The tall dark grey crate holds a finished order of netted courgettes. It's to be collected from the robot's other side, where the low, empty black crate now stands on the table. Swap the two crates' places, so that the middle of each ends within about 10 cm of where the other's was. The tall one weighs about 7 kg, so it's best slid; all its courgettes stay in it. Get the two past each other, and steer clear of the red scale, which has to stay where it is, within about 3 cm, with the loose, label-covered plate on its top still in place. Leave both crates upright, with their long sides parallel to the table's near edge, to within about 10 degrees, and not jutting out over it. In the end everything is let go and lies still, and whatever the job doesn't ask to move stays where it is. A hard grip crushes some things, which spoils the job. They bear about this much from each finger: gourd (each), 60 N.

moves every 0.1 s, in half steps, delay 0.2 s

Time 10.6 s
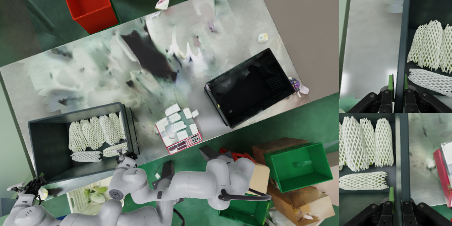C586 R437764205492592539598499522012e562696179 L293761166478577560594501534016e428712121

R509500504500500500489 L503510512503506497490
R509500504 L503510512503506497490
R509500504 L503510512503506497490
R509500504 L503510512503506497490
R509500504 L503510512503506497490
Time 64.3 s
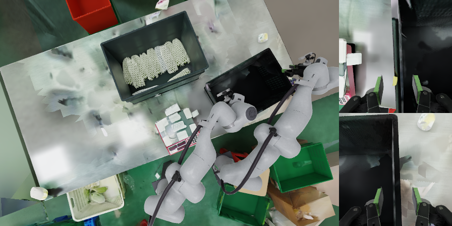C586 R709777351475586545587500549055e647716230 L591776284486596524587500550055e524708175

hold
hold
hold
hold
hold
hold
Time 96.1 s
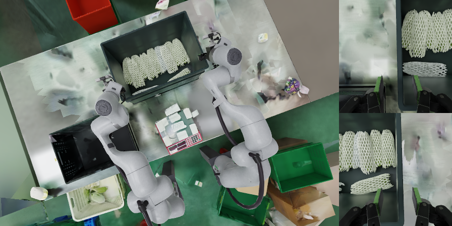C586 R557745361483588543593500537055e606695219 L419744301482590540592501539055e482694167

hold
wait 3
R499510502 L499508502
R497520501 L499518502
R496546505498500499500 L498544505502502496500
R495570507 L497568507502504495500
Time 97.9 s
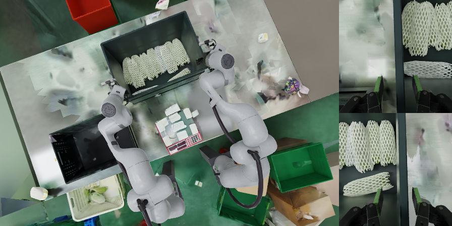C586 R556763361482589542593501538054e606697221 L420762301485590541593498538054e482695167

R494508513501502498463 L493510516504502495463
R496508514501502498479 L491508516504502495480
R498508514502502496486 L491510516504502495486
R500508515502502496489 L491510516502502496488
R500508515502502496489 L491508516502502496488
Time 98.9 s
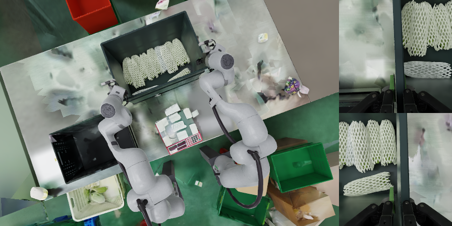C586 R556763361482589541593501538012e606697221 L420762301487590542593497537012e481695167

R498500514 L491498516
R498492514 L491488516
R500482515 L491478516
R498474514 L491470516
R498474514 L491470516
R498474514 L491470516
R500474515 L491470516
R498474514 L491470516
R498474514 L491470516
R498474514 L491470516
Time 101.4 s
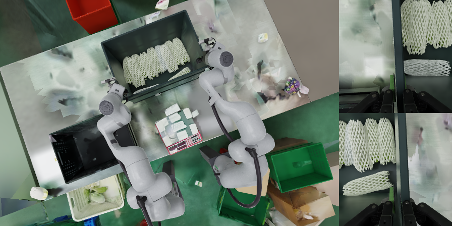C586 R556763363484590540593500536012e605699223 L421762303489591540593495536012e480697170

R566502518 L552498540505504502490
R573504517503504499490 L558500541505504502490
R579506513 L562502543505504502490
R585508511499504497490 L566502540505504502490
R588506504499506497490 L568496534504504502490
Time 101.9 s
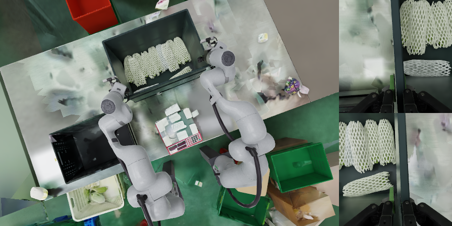C586 R559763364484590541593500535012e606700224 L423762306489590541594496534012e481698170

R589508497496506498490 L569500532504506502490
R588510493496506498490 L567502532502506501490
R593506486495508498490e527476479 L567506532502506501490
R601508483495508498490 L574508535502508501490
R606510479495508496490 L578510536502510501490
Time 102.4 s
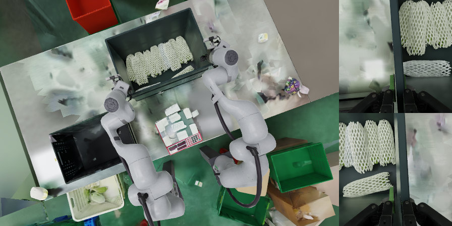C586 R563763366485590542594500534012e607700224 L427762308489590542594496532012e482698172

R607512475493508495490 L581514535502510501490e519506511
R613514471493510495490 L583516539502512501490
R615516467493510495490 L584518537502512501490
R612516464492510494490 L581520535502512501490
R614518458492510494490e528460462 L583516530500512500490
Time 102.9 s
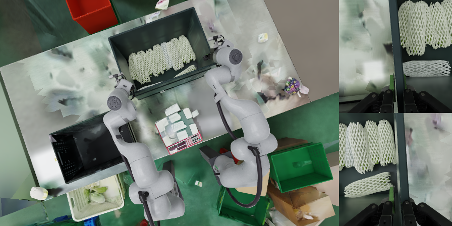C586 R568763367485590542595501532012e608700224 L431762312490590543595496530012e483699173

R622520455492512494490 L590512529500514500490
R623522454490512493490 L591508527500514500490
R618524451490510493490 L585512524500512500490
R610526452490510493490 L580514522499512502490
R605528450490508493490 L574516520499510502490
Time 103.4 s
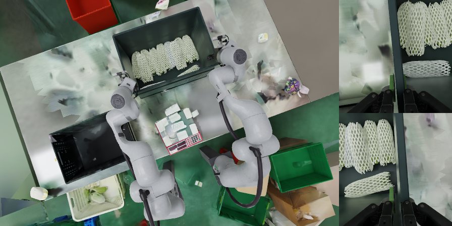C586 R575763367487590542596501529012e610698223 L437762315492589544596495527013e484700174

R602530451489508495490 L574520521499510502490
R603532449489508495490 L574522521499510502490
R606534448487510494490e524468465 L575524522499510502490
R611534446487510494490 L582526527500512500490
R616536444487510494490 L586530529500512500490
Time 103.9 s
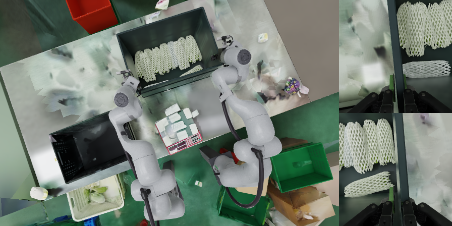C586 R581763366488590541596500527013e611697222 L441762317493589545597496524013e485701174

R617538442487510494490 L586532529500512500490
R618538440485510494490e526466461 L587532525500512500490e521510511
R626538437485510494490 L595534528500512500490
R631540435485510494490e527464459 L597532527500512500490
R625544435485510494490 L593536528500512500490
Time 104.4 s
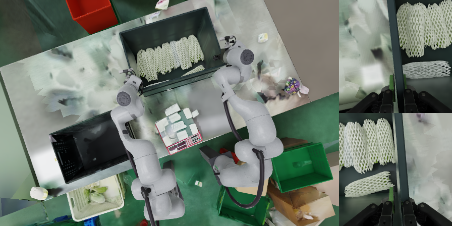C586 R585763366489590541597500525013e612696221 L444762319493589546597496522013e485701175

R625546435485510494490 L595538527499512502490e524512515
R626546437484510491490 L596542529499512502490
R624548437484510493490 L595544527497512501490
R618550436484510493490 L592542523497512501490e524512515
R621552438484510493490 L594544524497512501490
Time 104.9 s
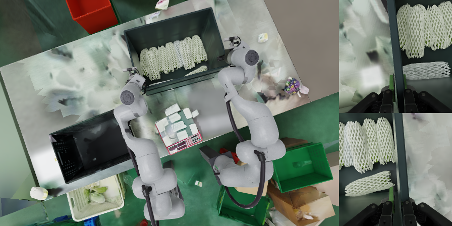C586 R591763364490591541598501522013e614695219 L450762322495588547598495520013e487702176

R622554436484510493490 L596548525497512501490
R619556432483508495490 L593546521497510501490
R619556432483508495490 L594548519497510501490e525512513
R616560435483508495490 L591550521497510501490
R617556431481508494490 L593554521497510501490
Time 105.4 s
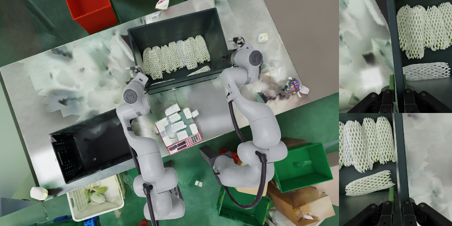C586 R597763363491591540598501519013e615694218 L454762324496588548598496517013e487703177

R614556430481508494490 L590556520496510500490
R615560428481510494490e523476468 L590550513496510500490
R613562427481508494490 L588550513496510500490
R605564430481508494490 L585544507496508500490
R604560428481508494490 L582546508496508500490
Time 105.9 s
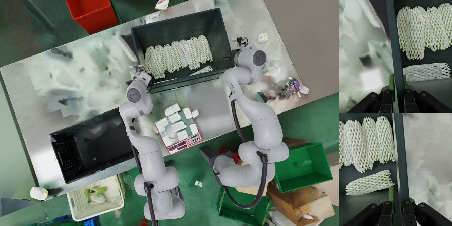C586 R602763363492592540598501518013e616693218 L459762326496587549599496515013e489704178

R605562426481508494490 L582548508496508500490
R607560425481508494490 L586552509496508498490
R605564426481508494490e519478471 L582550508496508498490
R605566426481508494490 L581552509496508498490
R608564423481508494490 L587556512496508500490
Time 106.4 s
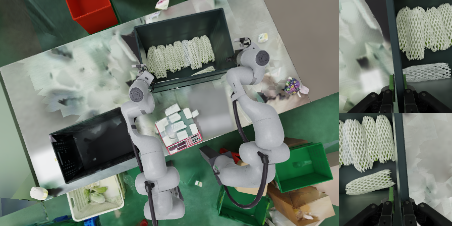C586 R606763362493592539599501516013e617693217 L462762327497587550599496513013e489704178

R610556419480508496490 L588558513494508499490
R609560421480508496490e521476468 L586552507494508499490
R607562420480508496490 L586552507494508499490
R602562422480508496490e520476469 L582550503494508499490e523506508
R602564422480508496490 L581552505494508499490
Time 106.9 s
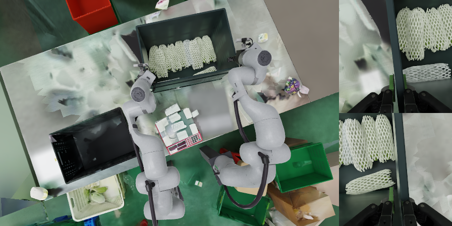C586 R608763361494592538599500515013e617693217 L464762329497586550599496512013e490705179

R607560420480508496490 L586548503494508499490
R603562421480508496490e518476469 L582550503494506499490
R600564422480506496490 L581554505494506499490
R605562420480508496490 L586548503495508498490
R606560418480508496490 L588550504495508498490
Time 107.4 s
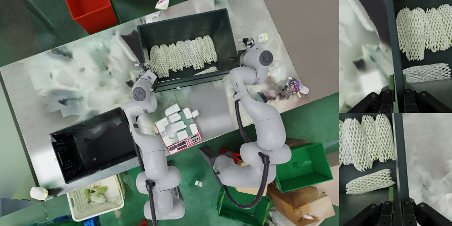C586 R611763361494592538599500514013e618692217 L466762329497586551599496511014e491705179

R609554415480508496490 L589546502494508499490
R602558418480506496490 L582542497494508499490
R602558416480508496490 L583544499494508499490
R604556417480508496490 L585546500496508500490
R605552415480508496490 L586548503496508500490
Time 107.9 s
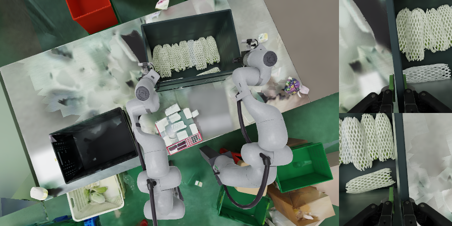C586 R616763359495593537599500513013e619692216 L471762330499586551600496509014e492705180

R612554414480508496490 L593552506496508500490e526510509
R609554415480508496490 L593554508496508500490
R605548415480508496490 L585552505496508500490
R601550415480506496490 L583554504496506500490
R598550416480506496490 L581556505496506500490
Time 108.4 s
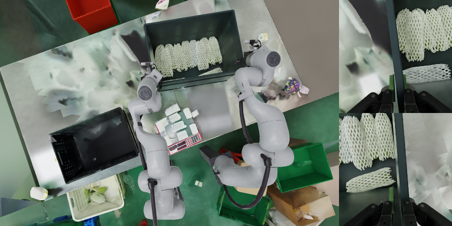C586 R620763357496593536599500511013e620691215 L475762331499586552600496508014e493706180

R600550417480506496490 L583558506496506500490
R603548414480508496490 L587556506496508500490
R606546413480508496490 L591560507496508500490
R608546412480508496490 L594556504496508500490
R609542410480508496490 L594554500494508499490
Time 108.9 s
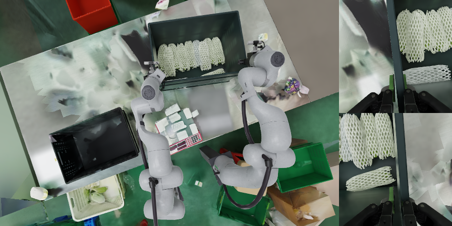C586 R625763356497594534600500509013e621690214 L479762333500585552600496506014e494707180

R613542412482508496490 L598552500496508500490e530510507
R610542413482508496490 L595552498496508500490
R610542413482508496490 L597554499496508500490
R603540414484506497490 L590556500494506499490
R598540416485506495490e516478463 L583552495494506499490
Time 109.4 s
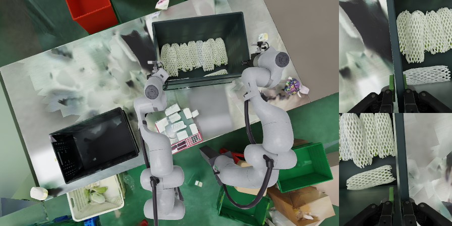C586 R631763353497595532600500507012e622690213 L485762334501585553600496504014e495707181

R596540416486506498490 L584554498494506499490e525510507
R601538413486506498490 L588556499494506499490
R601536413486506498490 L590560500494506499490
R591536418486506496490 L579562500493506501490
R584536419486506496490 L573560497493506501490
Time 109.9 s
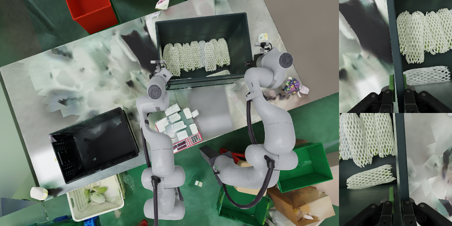C586 R635763352498595531600500506012e623690213 L489762335502584554600496503014e497708181

R580534422486506496490 L568562495493506501490
R572534425488506497490 L562562494493504501490
R569534428488504497490 L560564493493504501490
R569534428488504497490 L559560491493504501490
R566534429488504497490 L558556488493504501490
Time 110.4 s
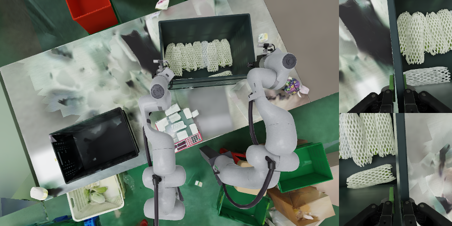C586 R639763350498595531600500505012e624689212 L492762336503584554600496501013e498708182

R500500500500500500490 L500500500500500500490
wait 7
R506500496 L504500500
R510504493 L510504502
R513506490 L514506504
R518510488 L518508504
R521512487 L522512505
R524516484 L527514508
R531518479 L533516510
R537520475498500499490 L541520511
R545522467 L548518510
R554526462 L556520512
R561528455496502498490 L565520511
R568530449 L572518510
R573532443 L578518506
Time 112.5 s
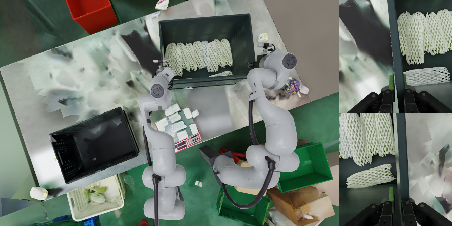C586 R639763350499595531600500505012e624689212 L492762336503584554600495502013e498709182

R578534436494502499490 L585520507
R583536431492502499490 L588522504
R583538425491504500490 L589524502499500502490
R584540423489504500490 L590528500
R583540421487504499490 L590530500
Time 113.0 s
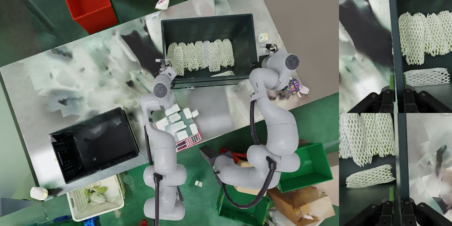C586 R643763350499595532600499506012e625689211 L496762337503584554600495502013e499710183

R582542418487504501490 L589532497
R581544415485502500490 L588528493e534500497
R587542411483502499490 L594528491
R590536404483504499490 L596524485
R589532402483504499490 L596526485
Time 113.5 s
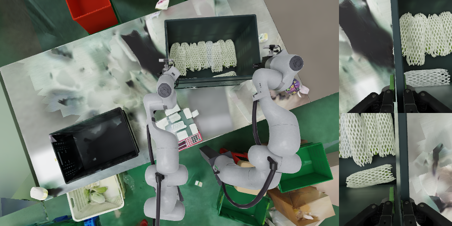C586 R648763348499595532600499505012e626689211 L501762338502584555600495503012e501710183

R585530402483504499490 L592528486
R580532402485502500490 L587532486
R580530398484502502490e509474456 L585534485
R587532392484504502490 L594536485
R589528391485504500490 L597538484497502501490
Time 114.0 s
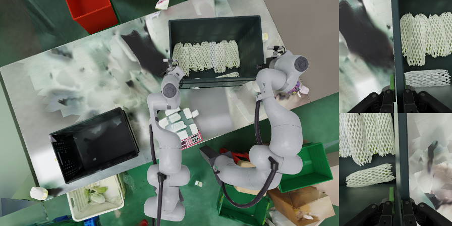C586 R654763347500595531600499504012e627688210 L506762338502584555600496503012e503710183

R584532393485504500490 L594542485496502500490
R578532397487502501490 L585536481
R572534401487502501490 L581532474496502500490e529490489
R577536400487502501490 L585528472e531486485
R584538399487502501490 L593532471
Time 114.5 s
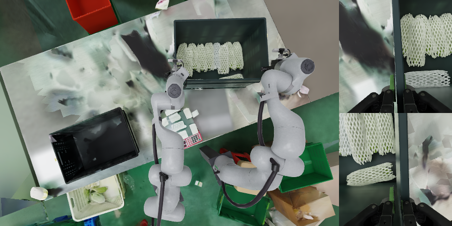C586 R661763342500596529600499502012e628688209 L513762338503583555600495501012e505711183

R586540398488502501490 L595534472
R591542392488502501490e513476455 L598536471496504500490
R586544394488502501490 L596538475
R583544390488504503490e512474453 L591542477
R580548387488504503490e511472450 L587542477
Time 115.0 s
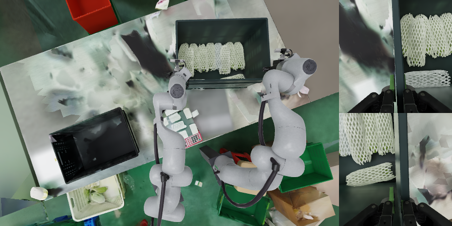C586 R664762343501596529600498502012e628688209 L516762337503583555600496501012e507711183

R577552383487504505490e511470446 L585540476
R573554384487504505490 L583540475
R577556385488504503490 L585542476
R580552387486504502490e508474451 L588542473e531492490
R578554388488504503490 L586540472
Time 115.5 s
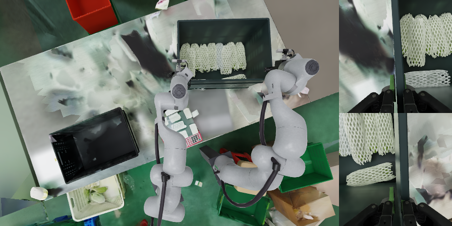C586 R666762342501596529600499501012e629688209 L518762337503583555600496500012e507711183

R573556392487504501490 L581544474
R574558397487502501490 L584546473e530496491
R580560398487502501490 L590548474
R583558396487502501490 L593548473496502500490
R583560396487502501490 L591550472
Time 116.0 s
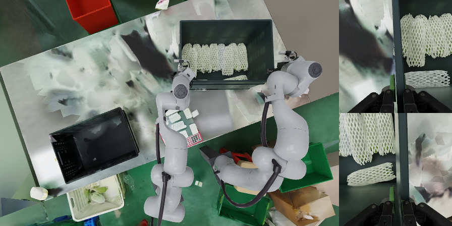C586 R670762339501595530600499500012e629687207 L522762337504583555600495499012e508711182

R583558395485502500490e513484466 L592548469e533492488
R583562396485502500490 L592550470
R585562395485502500490 L594552469
R584556393487502501490e513484466 L591550468495502502490
R576560396486502502490 L585552470495502502490
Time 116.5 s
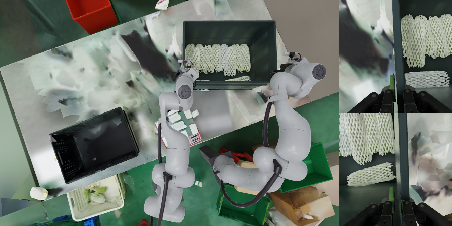C586 R675762337501595530600499499012e630687206 L527762337505583556600495498012e510711182

R577562394486502502490 L587554471495502502490
R582560392486502502490e514484467 L590550465495502502490e532492486
R580564393486502502490 L590548465495502502490
R576566396484502502490e513486471 L582544462496502500490
R572570396486502502490 L579546465494502499490
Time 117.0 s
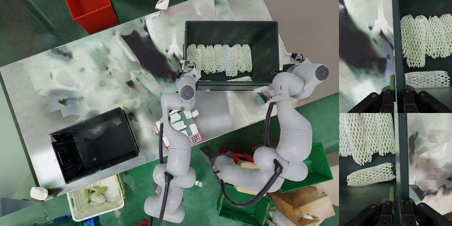C586 R678762336501595530600499499012e631687206 L530762336505583556600496498012e511711182

R572572396484502502490 L580546461494502499490
R571572398484502502490 L579544460493502501490
R573574399484502502490 L581538455491500500490
R568570401484502502490e511488474 L574538456491500500490
R576570398484502502490 L582538453491502500490
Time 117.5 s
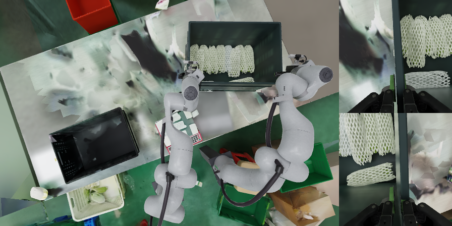C586 R682762334502595531600499498012e632687206 L534762336505583556600496497012e513711182

R573574399484502502490e515490476 L578540456491502500490
R570576400484502502490 L578542458491502500490
R573578399484502502490 L581540455491502500490e530486482
R569576402484502502490 L575542459491500500490
R572578401484502502490 L580540457491500500490
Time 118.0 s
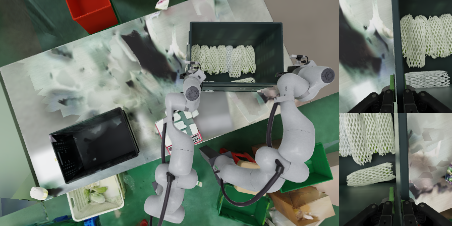C586 R685762333502595531600499498012e633687205 L537762335506583556600496497012e513711181

R574580401484502502490 L582542457491500500490
R576582402484502502490 L584540454491500500490
R572586405483502504490e516496488 L578542458491502500490
R570588406483500504490 L577544459491502500490
R564590410483502504490 L571548463491502500490
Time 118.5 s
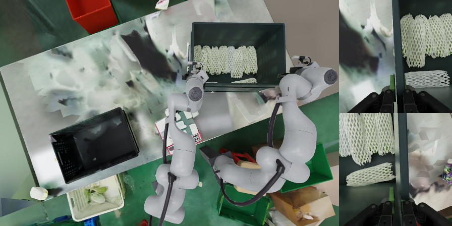C586 R688762332502595531600498497012e633687205 L541762334506583555600495497012e515711181

R566588409483502504490 L573548464491500500490
R570590411483502504490 L575550463491500500490
R568594410483502504490e518502493 L574552465491500500490
R567594412483500504490 L574554467491500500490
R565594411483502504490e518500493 L570558470490500502490
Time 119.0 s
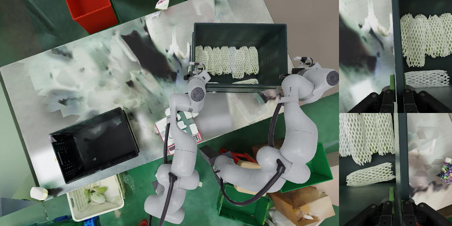C586 R691762331502595531600498497012e634687205 L543762333506583555600495496012e516711181

R563592412483502504490 L569560471491502500490
R572592411484502502490 L578554467490502502490
R568586410484502502490 L576554466491502500490e527504492
R568584410484502502490 L575556468491500500490
R576584407484502502490e519500491 L583558466491500500490
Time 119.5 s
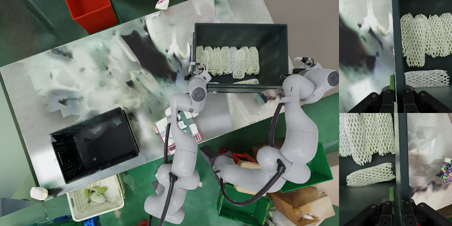C586 R692762330502595531600499498012e634687205 L544762333506584554600495497012e516711181

R575586408484502502490 L581556466491500500490
R570590411483502504490 L577560468492502503490
R573582410483502504490 L579562469492502503490
R574578410483500504490 L581556464490500502490e531506494
R584576408483500504490 L589556461490500502490
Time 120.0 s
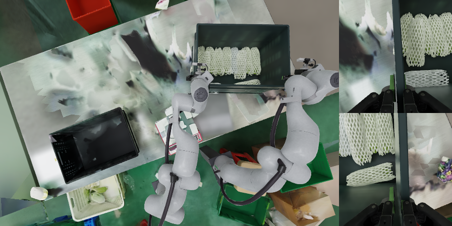C586 R695762329502595531600499497012e635687205 L547762332506584554600495496012e517711180

R581578411484500502490 L586558463490500502490
R582580414484500502490 L586560463490500502490
R579582419484500502490 L584562463490500502490
R582580418483500504490e527512503 L585558461490500502490
R589580417483498504490 L594560456490500502490
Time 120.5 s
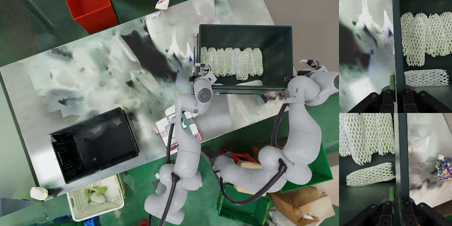C586 R699762327502595531600498497012e636687205 L552762331506585553600495497012e519711180

R584574419483500504490 L588556458490500502490
R587578416483500504490e531512505 L591550452490500502490
R592578416483498504490 L597546444490500502490
R593570417483498504490 L597548444490498502490
R593574417485498504490e534516506 L597548442491498500490e537492479
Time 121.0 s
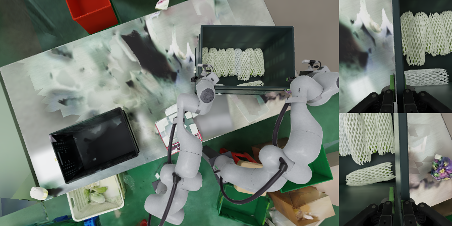C586 R703762327503595531600498497012e637688205 L555762329506585552600495497012e520711180

R592576420485498504490 L597552444491498500490
R586572418485498504490e531512503 L589548447491500500490
R587566416487498505490 L590550444491500500490
R582560418487498505490 L587548440491498500490
R578552423488498503490 L581550440491498500490
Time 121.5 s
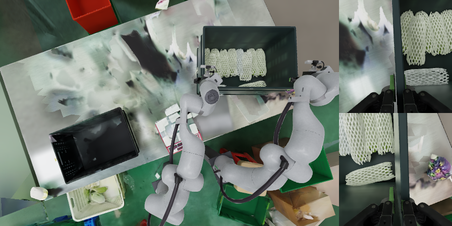C586 R708762326503595530600498498012e639689207 L560762327505585552600495498012e522711179

R577556425487498505490e529510499 L580552437491498500490
R579556424489496506490 L585552430488496501490
R579558430489496504490 L583550425488496501490
R569562437489496504490 L573548423490496502490
R560564443490496502490e524512504 L562542423490496502490e521464461
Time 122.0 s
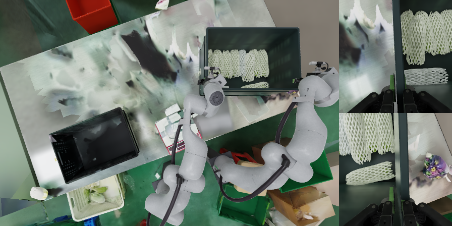C586 R713762324502595530600498499012e641690207 L566762325505586551600495498012e524711178

R559566445492496503490 L563544421490496502490
R559566445492496503490e524514504 L564546419490496502490
R557564444492496503490 L561548420488498501490
R553558445491496505490 L560544419488498501490
R549560447491496505490 L554546421488498501490
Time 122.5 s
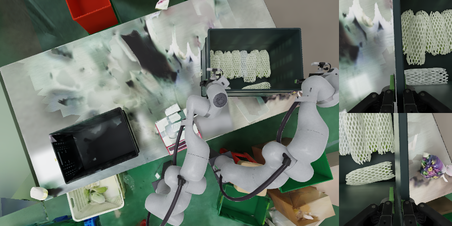C586 R717762323502595530600498500012e643691208 L569762322504586551600495500012e525710177

R544560449491498505490 L547546427490498502490
R540558450491498505490 L545548432490498502490
R537560451491498505490 L542552435490498502490
R535560450491498505490 L540554439490498502490
R500500500500500500490 L500500500500500500490
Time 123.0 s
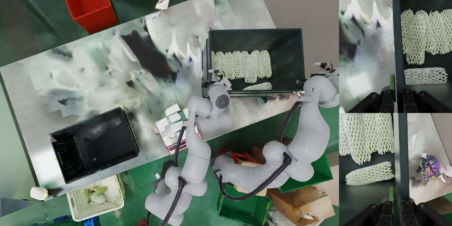C586 R719762323502595531600498501012e644692208 L571762320504586550600495501012e526709176

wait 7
L502500495
R502504501 L501502492
R502506501 L505504485
R504508502 L505506478499498502490
R505510502502498501490 L507506470
R506512501 L509508460
R508514501 L510508452497496501490
R508516501 L512510442
R510518502501496503490 L515510432495496502490
